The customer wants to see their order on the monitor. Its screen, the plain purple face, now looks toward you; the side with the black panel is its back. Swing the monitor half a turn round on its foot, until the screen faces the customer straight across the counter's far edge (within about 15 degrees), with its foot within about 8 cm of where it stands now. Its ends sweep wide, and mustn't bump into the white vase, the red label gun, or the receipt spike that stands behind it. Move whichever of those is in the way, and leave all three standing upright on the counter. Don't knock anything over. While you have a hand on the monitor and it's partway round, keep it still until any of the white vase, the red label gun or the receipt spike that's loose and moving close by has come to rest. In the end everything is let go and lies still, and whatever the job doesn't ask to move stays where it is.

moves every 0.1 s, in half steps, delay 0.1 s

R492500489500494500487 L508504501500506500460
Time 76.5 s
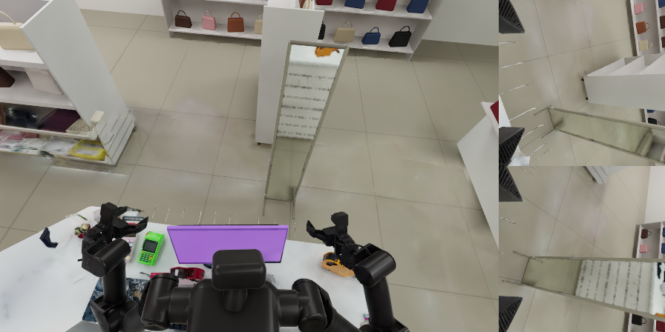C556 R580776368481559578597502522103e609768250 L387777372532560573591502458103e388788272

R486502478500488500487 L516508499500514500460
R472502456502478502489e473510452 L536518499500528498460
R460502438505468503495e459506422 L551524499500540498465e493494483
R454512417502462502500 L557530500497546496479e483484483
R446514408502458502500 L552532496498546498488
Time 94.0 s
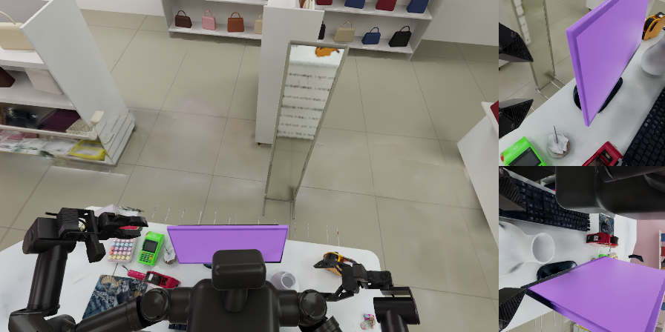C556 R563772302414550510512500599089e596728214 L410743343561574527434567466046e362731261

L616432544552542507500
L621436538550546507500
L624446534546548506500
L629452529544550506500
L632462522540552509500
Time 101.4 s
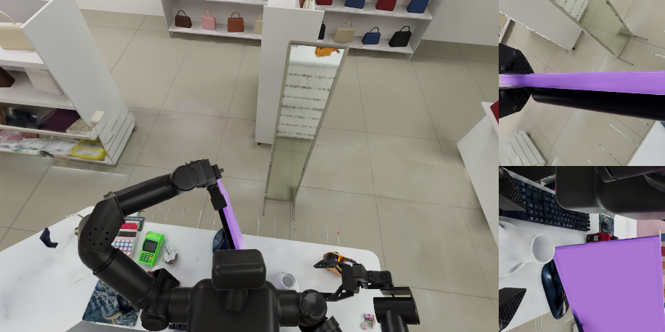C556 R563772302414550510512500599089e596728214 L461744398494585553411519459013e399674310

L410498442500452498490e461502454
L418498434500454498490
L421498427500454498490
L428498420500452500490
L435498414500452500490
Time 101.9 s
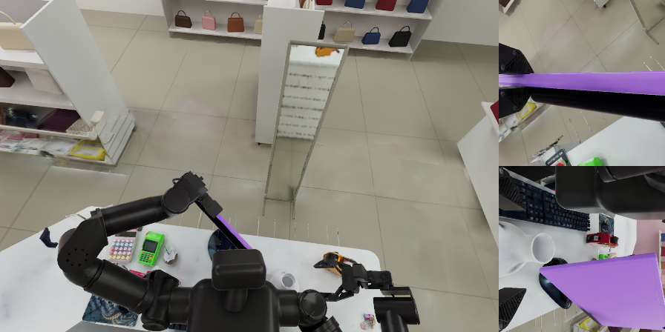C556 R563772302414550510512500599089e596728214 L440744380473585545437519425013e393672299

L444496409500454500490
L450496406500454500490e498492468
L460496404502456500490e504490477
L470498404502456500490
L483496418500464500490
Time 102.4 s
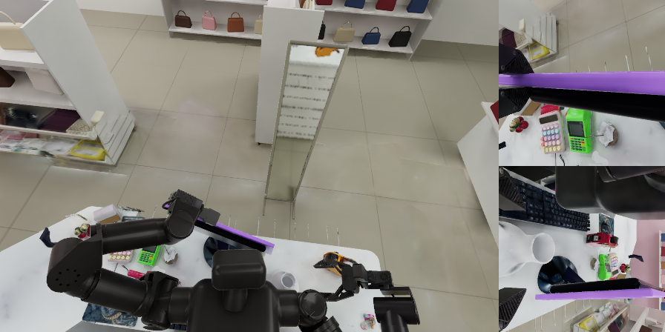C556 R563772302414550510512500599089e596728214 L427744356457585529473519405013e394669292

L490496435502472500490
L494496456502480500490
L499496474500488500490
L500496490e514488485
L502496498e509492484
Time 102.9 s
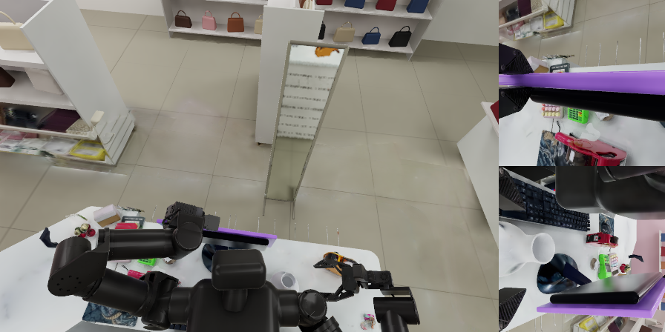C556 R563772302414550510512500599089e596728214 L426744345452585522488518402013e398666291

L500496500
hold
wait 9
L500498502502500500533
L500498502502500500533
L502500500500502500527
